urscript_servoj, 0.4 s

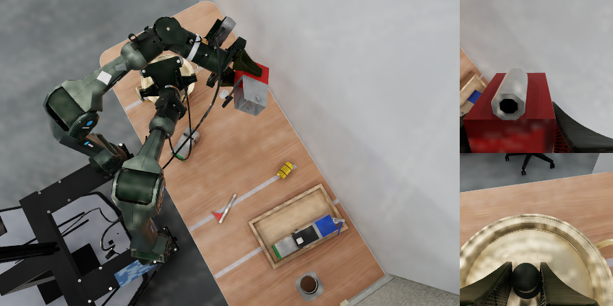R joints 49 112 -72 55 23 -73, 264 281 99, 14 70 -70, 98 -20 0, 23. L joints 12 92 -82 -67 62 -26, 425 73 327, 62 -68 -39, 49 -5 87, 48. Camera 213 -201 1102, 10 18 -98, 87 -49 0
servoj([0.8639, 1.9620, -1.2584, 0.9603, 0.3942, -1.2809]) # right
rq_move(197) # right
servoj([0.2134, 1.6062, -1.4265, -1.1720, 1.0860, -0.4585]) # left
rq_move(133) # left

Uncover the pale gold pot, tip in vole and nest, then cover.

servoj([0.8639, 1.9592, -1.2521, 0.9606, 0.3919, -1.2794]) # right
rq_move(255) # right
rq_move(247) # left
